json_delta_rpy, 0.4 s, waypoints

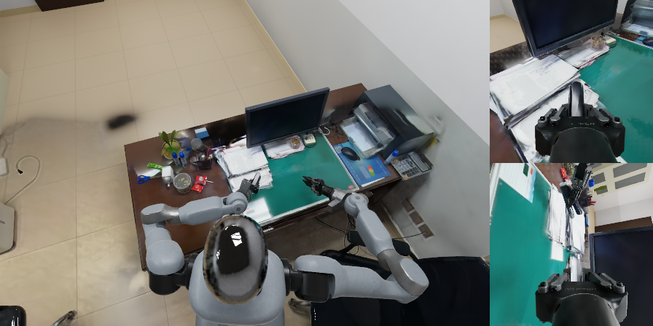R 527 -304 171, 63 66 -40, 40 17 90, 22. L 529 -51 117, 72 -29 -64, -37 -93 0, 29. Camera -110 -22 1357, 52 2 -86, 5 -100 0

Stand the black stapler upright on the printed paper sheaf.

{"right": {"position": {"x": 0.0, "y": -0.1, "z": -0.1}, "grip": 0.22}, "left": {"position": {"x": 100.3, "y": 73.8, "z": 0.7}, "rotation": {"roll": 0.3, "pitch": 0.0, "yaw": 9.3}, "grip": 0.00}}
